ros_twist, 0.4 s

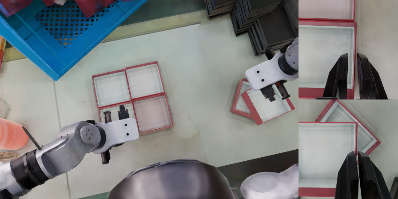R 226 -287 63, -9 25 -96, 98 19 -4, 2. L 173 66 29, -1 -43 -90, -100 -1 2, 10. Camera 105 16 708, 22 -5 -98, -21 -98 0

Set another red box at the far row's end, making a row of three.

right_twist: {linear: {x: 0.019, y: 0.029, z: 0.063}, angular: {x: 0.02, y: -0.11, z: -0.04}}
right_gripper: {position: 0.000}
left_twist: {linear: {x: -0.001, y: -0.001, z: 0.018}, angular: {x: 0.00, y: 0.01, z: 0.00}}
left_gripper: {position: 0.022}
